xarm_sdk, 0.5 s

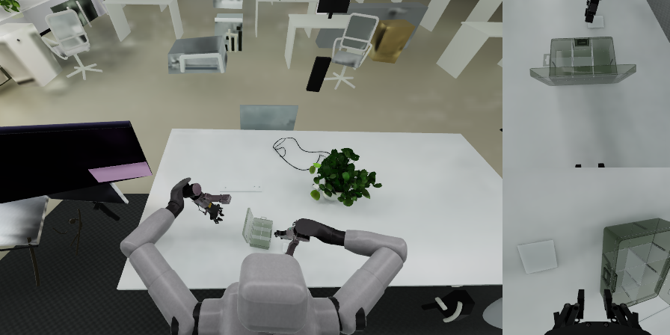R 384 -130 84, 27 28 -92, 21 92 34, 24. L 473 188 154, -10 -47 -87, -98 21 0, 21. Camera -60 59 1201, 64 -4 -77, -3 -100 2
right.set_servo_cartesian([383.5, -130.0, 83.9, 159.7, 10.9, 162.8])
right.set_gripper_position(294)
left.set_servo_cartesian([472.6, 188.1, 153.5, 179.9, -29.0, -102.2])
left.set_gripper_position(254)

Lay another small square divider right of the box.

right.set_servo_cartesian([411.5, -68.4, 81.3, 172.3, 11.7, 165.9])
right.set_gripper_position(277)
left.set_servo_cartesian([472.6, 188.1, 153.5, 179.9, -29.1, -102.2])
left.set_gripper_position(246)
